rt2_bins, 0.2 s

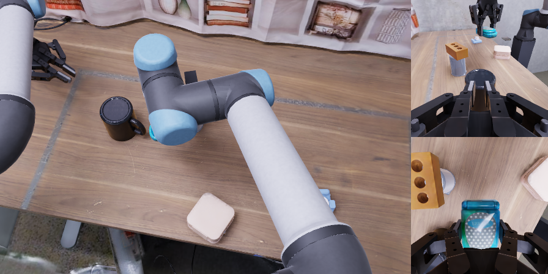R 517 144 195, -1 -1 -100, -94 -33 1, 49. L 632 443 188, -26 -90 -35, -96 28 0, 15. Camera 93 -21 1045, 44 8 -90, 17 -99 0

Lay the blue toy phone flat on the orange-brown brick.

0 169 120 129 128 129 132 228 128 128 128 128 128 128 211
